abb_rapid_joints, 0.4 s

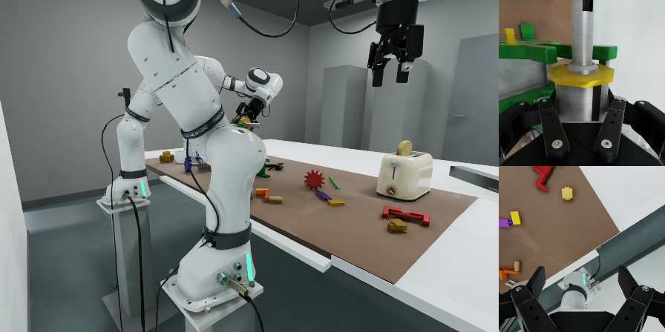R joints -15 -35 -19 -119 -11 84 6, 270 -651 381, 0 0 -100, -58 -82 0, 88. L joints -22 29 -17 -71 -20 60 48, 389 56 250, -74 -1 -67, -67 -3 74, 57. Camera -346 -914 327, 62 75 -22, 77 -64 0
T_ROB_R: MoveAbsJ [-14.7,-35.4,-19.3,-118.8,-11.3,84.3,6.1], vmax, fine, tool0;
T_ROB_R: g_MoveTo 87.6;
T_ROB_L: MoveAbsJ [-22.2,29.4,-16.8,-70.8,-20.5,60.4,48.5], vmax, fine, tool0;
T_ROB_L: g_MoveTo 57.1;

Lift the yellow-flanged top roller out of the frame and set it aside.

T_ROB_L: MoveAbsJ [-22.2,30.4,-17.1,-66.2,-21.3,56.7,46.6], vmax, fine, tool0;
T_ROB_L: g_MoveTo 17.5;
